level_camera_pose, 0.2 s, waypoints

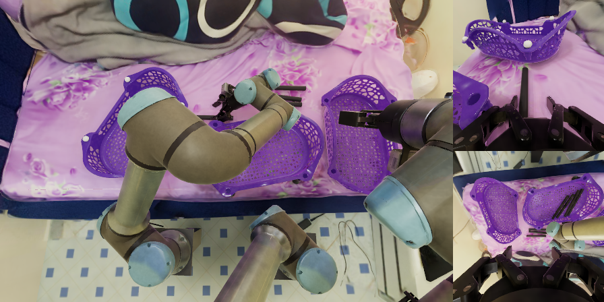R 304 473 209, 2 88 47, -100 1 3, 88. L -67 910 427, -71 70 -8, 3 14 99, 67. Camera 933, -1 96 26, 100 1 0
R576618302502588547400501503088 L483727357429570492503514599067

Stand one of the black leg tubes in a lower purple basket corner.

L483728357429570492503514599026
